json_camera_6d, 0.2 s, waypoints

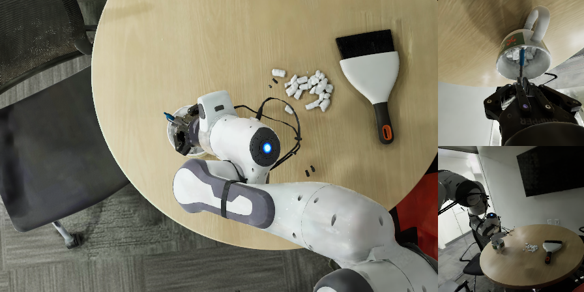R -92 -52 1322, -51 -16 85, -48 87 -13, 14. Camera 1402, -1 -16 -99
{"arm": {"position": [-0.092, -0.052, 1.322], "rotation": [0.713, 0.471, 0.519, -0.481, 0.868, -0.127], "gripper": 0.014}}

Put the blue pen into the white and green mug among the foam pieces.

{"arm": {"position": [-0.092, -0.053, 1.321], "rotation": [0.710, 0.479, 0.517, -0.488, 0.863, -0.130], "gripper": 0.000}}
